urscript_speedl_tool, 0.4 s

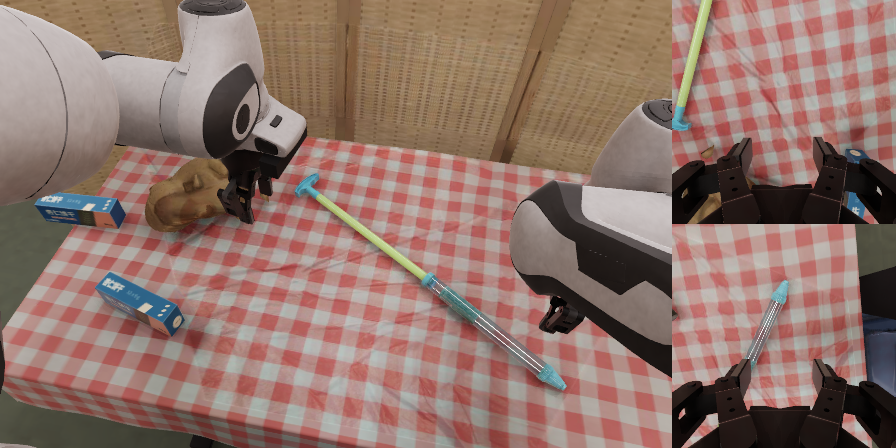R 303 578 323, 2 100 1, -36 1 -93, 55. L -126 569 505, 1 100 3, -39 3 -92, 55. Camera 811, 0 78 63, 100 0 0

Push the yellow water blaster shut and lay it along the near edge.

speedl(in_tool([-0.061, -0.071, 0.144, 0.00, -0.02, 0.52]), a=5) # right
rq_move(90) # right
speedl(in_tool([-0.038, -0.235, 0.130, -0.02, 0.01, 0.43]), a=5) # left
rq_move(90) # left
